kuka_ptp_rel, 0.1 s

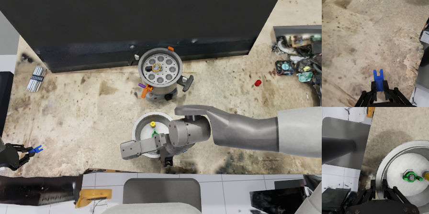R joints 123 28 -118 -122 82 47 27, 250 4 117, -6 26 -96, 98 22 -1, 13. L joints -72 114 96 -96 -51 -7 -65, 270 445 64, 37 -61 -70, -85 -52 0, 14. Camera 146 0 849, 34 0 -94, 0 -100 0

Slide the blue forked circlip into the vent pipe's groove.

R: PTP_REL {A1 0.39, A2 -0.21, A3 -0.38, A4 0.03, A5 0.47, A6 -0.43, A7 -0.11}
R: GRIP(0.0)
L: GRIP(0.0)
